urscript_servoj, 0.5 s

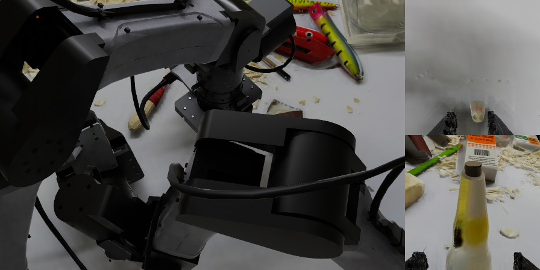R joints 76 125 49 51 49 14, 235 161 34, 88 39 -26, 43 -90 10, 52. L joints -47 117 83 -57 1 -88, 249 -25 20, -3 1 -100, 64 -77 -2, 22. Camera -112 -1 739, 44 0 -90, -1 -100 0
servoj([1.3330, 2.1749, 0.8537, 0.8981, 0.8623, 0.2366]) # right
rq_move(114) # right
servoj([-0.8261, 2.0358, 1.4482, -1.0025, 0.0141, -1.5350]) # left
rq_move(196) # left

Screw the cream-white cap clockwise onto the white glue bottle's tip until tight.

servoj([1.3227, 2.1896, 0.8663, 0.9040, 0.8525, 0.2302]) # right
rq_move(113) # right
servoj([-0.8275, 2.0463, 1.4422, -0.9870, 0.0051, -1.5370]) # left
rq_move(197) # left
